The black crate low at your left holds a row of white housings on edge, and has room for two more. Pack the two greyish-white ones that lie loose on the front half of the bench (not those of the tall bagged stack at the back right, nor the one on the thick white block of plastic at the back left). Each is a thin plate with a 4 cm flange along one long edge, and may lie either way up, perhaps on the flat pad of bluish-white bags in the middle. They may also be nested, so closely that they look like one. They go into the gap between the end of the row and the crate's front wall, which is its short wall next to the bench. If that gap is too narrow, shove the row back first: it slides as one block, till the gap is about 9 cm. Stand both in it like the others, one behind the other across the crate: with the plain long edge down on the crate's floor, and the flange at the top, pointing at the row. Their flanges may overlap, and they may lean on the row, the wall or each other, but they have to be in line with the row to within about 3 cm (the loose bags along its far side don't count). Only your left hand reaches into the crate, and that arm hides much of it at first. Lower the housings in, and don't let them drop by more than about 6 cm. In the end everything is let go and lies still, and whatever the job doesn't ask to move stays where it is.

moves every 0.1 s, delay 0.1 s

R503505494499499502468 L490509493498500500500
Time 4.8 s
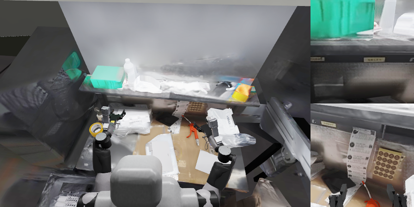C551 R568728396473526593596498528071e558756274 L433727420514525596599497486071e423755288

R506511487498498504468 L479519486495500501500
R513517480497498506479 L465529476492500502500
R515519476497498508495 L459533469491501502500
R519523472496499509500 L454537464489500503500
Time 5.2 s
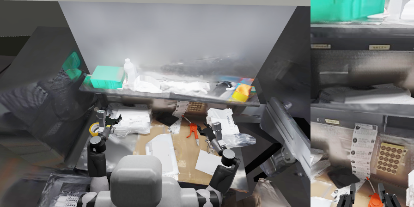C551 R571732389467525591594507533039e558756269 L422737411516534593599496485071e417754280

R521526469496499511500 L453539461488500504500
R524528468495499512500 L452538460488500504500
R526530469494500512500e511491471 L451539460487499503500
R527529472494501511500e515489471 L452538459486499503500
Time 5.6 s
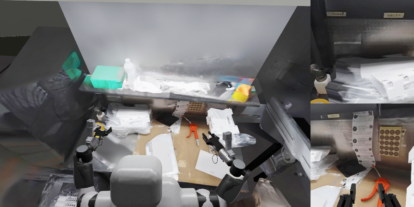C551 R579742377460523589590525534039e559755261 L404752395515550586599497484071e406750265

R529533471493501510500 L452538458486499503500e469477466
R529530472494501511500 L452537457486499503500e470474467
R530529473495503512500 L452537456485499503500
R529528474495503511500e516486477 L454535456486499503500
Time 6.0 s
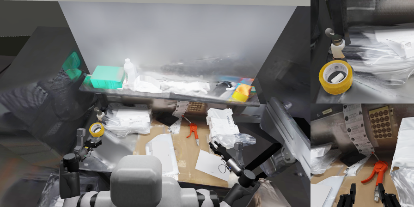C551 R592754365457523587584544530039e565750251 L384769375513568572599497485071e394740251

R529528473494503511500e520483474 L454534455486499503500
R528532470492503510500 L454534453486498503500
R528529470493504510500 L453534453486498503500
R528526471494505510500e514485483 L455534452486498503500
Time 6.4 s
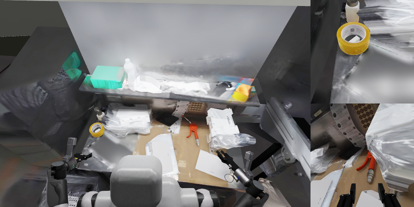C551 R603765354458523588577559521039e570745245 L367782357510581558599497488071e388731243

R528525471494506510500e516482481 L455533452486498503500
R526530469492505510500 L456534452486498502500
R525528470493506510500 L455535453486498503500
R524523473494506508500 L457537454487499503500
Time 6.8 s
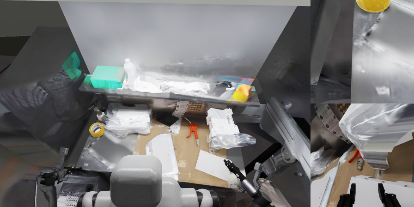C551 R613775344461525589570570511039e574741240 L352794340506590544599498490071e384723239

R523520474494506507500e514484489 L460538455487499502500
R520517478495505506500e516482488 L465536458488499502500
R515520478493504504500 L470532463490500502500
R513514483495503503500 L478525470492500502500
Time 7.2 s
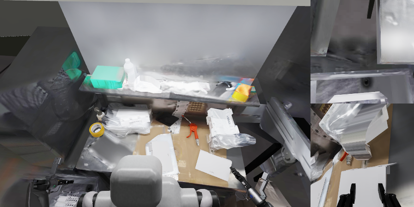C551 R621783334466529589564577499039e579736238 L337810322503596528600499491071e380719241

R512509487497503503500 L482519476494500502500
R507504493e507492496 L490509488497500501500
R503501498e505493496 L497503496
R500502498
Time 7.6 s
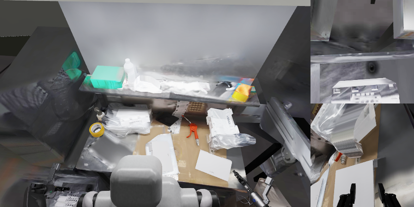C551 R624784332467529590562578497039e580735237 L333813317502597524600500491071e379718242

R500501499
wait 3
R499502509
R498505518
R496505524
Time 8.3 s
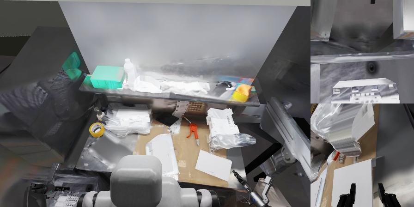C551 R623785335467530590562578496039e581735238 L333813317502597524600500491071e379718242

R496505525500500499500e505503509
R495505522e505501507
R493504518
R494503516
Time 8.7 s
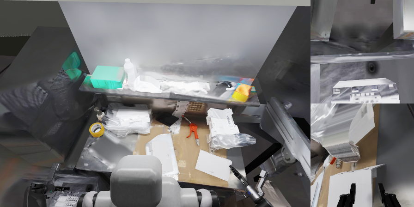C551 R621788344468531589563577495039e582737242 L333813317502597524600500491071e379718242

R495502515
R497501509
R498500504
hold
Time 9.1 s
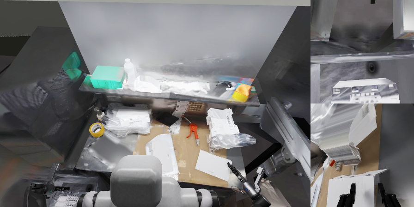C551 R620789347468531590563577496039e582738243 L333813317502597524600500491071e379718242

hold
hold
R500500501500500500462 L505497503502502499500
R500500500500500500462 L511495506503504498500
R500500500500500500476 L517493508504506497500
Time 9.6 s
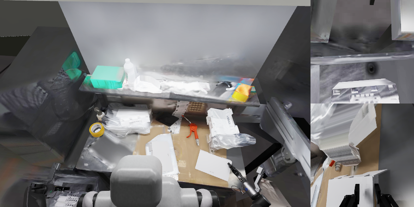C551 R620789347468531589563577496013e582738243 L336812319505596527599499487071e379717241

R500500500500500500489 L520492508504507496500
R500500500500500500489 L524490509505508496500
R500500500500500500489 L528488511507509495500
L533485511508510495500
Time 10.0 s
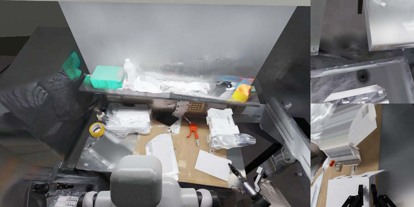C551 R620789347468531589563577496013e582737243 L346807323514593534597495474071e380716238

Re505495497 L534484511508511495500
R498489498501499503490e506492494 L535483511508512495500
R497480494502498505490 L534483510508511495500
R497474495504499506490 L535482510508511495500
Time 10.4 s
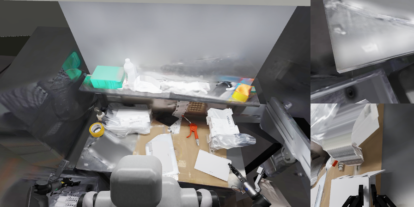C551 R619783346465527590559581499010e583736241 L360800328526587541590492458071e382716235

R497474495503499506491 L535482510508512495500
R494472495503498507492 L535481510508512496500
R493471495504498507493 L534482510508511496500
R479467496503495507495 L535481510508511496500
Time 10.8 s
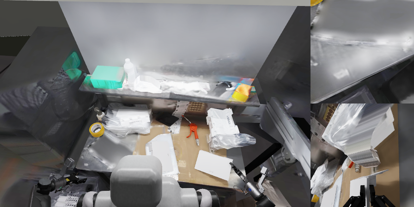C551 R617773345460520589551586503006e583733238 L372794332537581545583493444071e383715233

R464464497502491508500e500485483 L534481509508511496500e498493497
R448470501501486505500e504483485 L535480509509511496500e497491497
R437479504499482502500 L534482507508511497500
R434479511501480501500 L535481507508511497500
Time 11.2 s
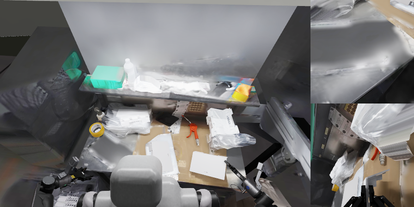C551 R594760345440516579543589514004e585729235 L387785337549573548572498430071e383714232

R436479516503480500497 L535480507509511496500
R436479520506479498497 L535479507509510496500
R436479523509479498497e522496521 L535479507509510496500e495492501
R435478521511480499497e521499524 L536478506509511496500e493490503
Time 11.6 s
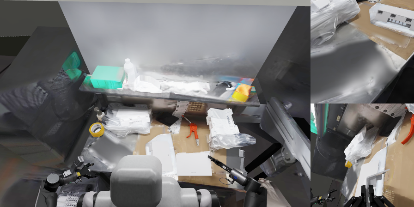C551 R571754351423512562539587531004e589729239 L399777341559564550562504422071e383714232

R434480516512481499497 L535480503508511498500
R434478510514482500497 L535478504509511497500
R433475505516483501497 L534477505509511497500
R434473499519483501497 L534477505509511497500
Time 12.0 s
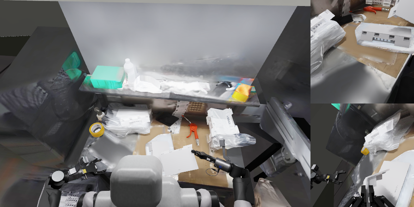C551 R541745355408503539528575559004e593732250 L414768343569555546548513413071e381712234

R435471494520483501497 L535476504510511497500e493495506
R436471492523484497497e507505525 L534476503510510497500e492494507
R436470491527484494497e509503529 L534477501509510497500
R442476490529485491497 L534476502510510497500
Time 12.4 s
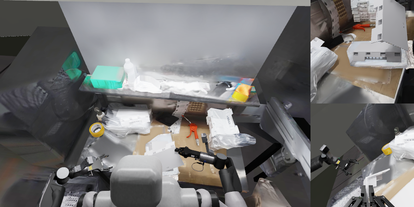C551 R518736352402499520517552584004e594735259 L426760344577547544537522410071e379712236

R448479492530486489497 L534475503511510497500
R455484493530488489497 L532475502510510497500
R459487493532488490497 L530476501509509497500
R463492491531488491497e507495531 L527477501509508497500
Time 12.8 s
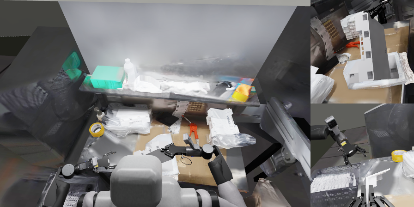C551 R497731348401513503503501600004e595736273 L440749346584538538525535410071e377714240

R466494490531489492497e507493529 L525479500508507497500
R472499489528489493497 L521482499507506498500
R476498488524489495497 L519483498507505498500
R481497490518491497497 L515486498505504498500
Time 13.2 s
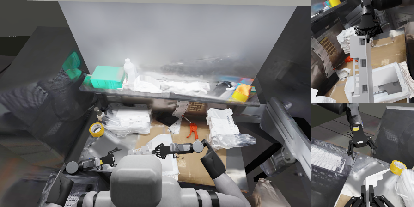C551 R488732345403523497489466593004e596735282 L447743346588532536520543412071e376714243

R485496490514493499497 L513488498504504498500
R492497493507496501497e505494506 L508493498503503499500
R496496496e506493503 L504496499
R500500498 L501498499
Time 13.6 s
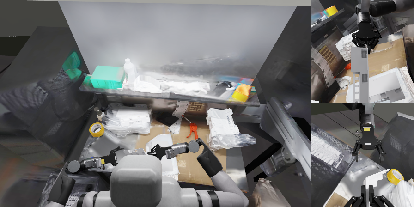C551 R484732343403525494483454587004e595735285 L450741345589530534518545413071e376715244

L501499499
R499499498 L501499499
R499499498
hold
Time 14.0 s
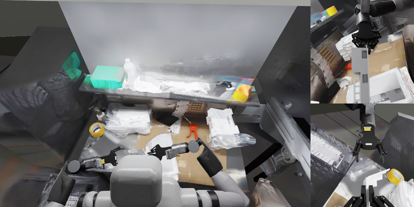C551 R484732343403524494483454587004e596735285 L450741345589530534518546413071e376715244

hold
hold
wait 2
L511504505500499499500
L522509509501499499500
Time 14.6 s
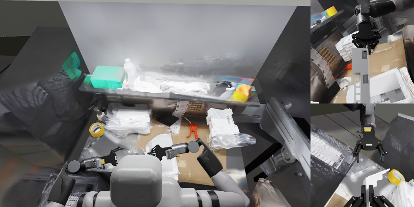C551 R484732342403524494483455588004e596735285 L452741346589529535519546413071e375716246

L530510510501500499500
L532510511
L527508509
L522505508
